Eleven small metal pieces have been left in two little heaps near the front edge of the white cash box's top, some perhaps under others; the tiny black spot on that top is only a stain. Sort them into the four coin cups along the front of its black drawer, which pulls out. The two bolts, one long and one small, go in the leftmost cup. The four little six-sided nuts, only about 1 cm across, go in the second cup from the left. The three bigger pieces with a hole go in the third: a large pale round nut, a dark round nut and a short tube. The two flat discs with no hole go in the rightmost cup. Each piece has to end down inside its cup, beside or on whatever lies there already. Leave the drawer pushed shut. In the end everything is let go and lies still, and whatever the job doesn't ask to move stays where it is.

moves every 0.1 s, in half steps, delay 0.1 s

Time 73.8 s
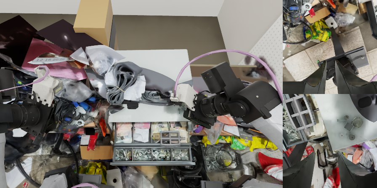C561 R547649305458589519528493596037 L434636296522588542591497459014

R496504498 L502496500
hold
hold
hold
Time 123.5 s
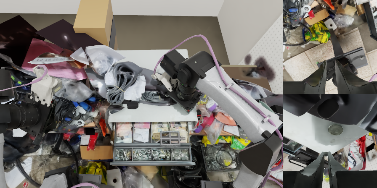C561 R546657314506600506569492571006 L434636296523587543591497458014

R494490500
R494490500
R494492500
R492492500
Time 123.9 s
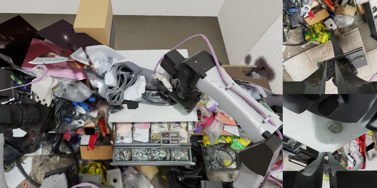C561 R546657314506600506569491571006 L434636296523587543591497458014

R494494500
R494498498
R496500498
R496500498
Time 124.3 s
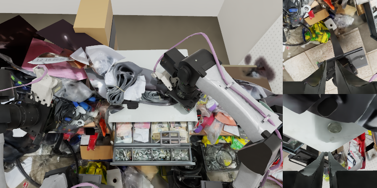C561 R545656315506600506569491571007 L434636296523587543591497458014

hold
hold
R487500487500510502500
R477500475504520504500
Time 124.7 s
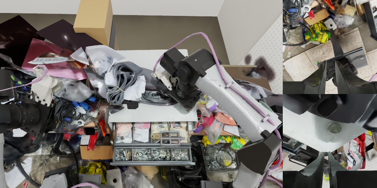C561 R545656315506600506570491571007 L434636296523587543591497458014

R447500439512544507500
R425500406519566511500
R417504376521576513500
R423508366523582513500
